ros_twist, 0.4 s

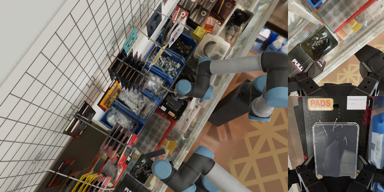R 377 -14 82, -2 -1 -100, 99 -11 -2, 78. L 282 402 321, 0 0 -100, -66 -75 0, 85. Camera 353 417 1774, 12 -19 -97, -85 -53 0

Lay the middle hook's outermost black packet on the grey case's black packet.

right_twist: {linear: {x: 0.001, y: 0.000, z: -0.009}, angular: {x: 0.00, y: 0.00, z: 0.00}}
right_gripper: {position: 0.060}
left_twist: {linear: {x: 0.000, y: 0.000, z: 0.000}, angular: {x: 0.00, y: 0.00, z: 0.00}}
left_gripper: {position: 0.085}
